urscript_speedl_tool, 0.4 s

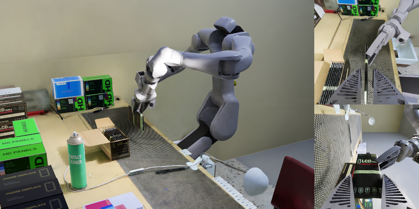R -119 691 1736, -9 1 -100, 0 -100 -1, 83. L -97 645 1672, -28 82 50, 87 0 49, 33. Camera 829, 0 34 94, 100 0 0

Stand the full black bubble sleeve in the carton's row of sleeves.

speedl(in_tool([-0.001, 0.002, 0.000, -0.01, 0.00, 0.00]), a=5) # right
rq_move(89) # right
speedl(in_tool([-0.001, 0.000, -0.002, 0.00, 0.00, 0.00]), a=5) # left
rq_move(183) # left
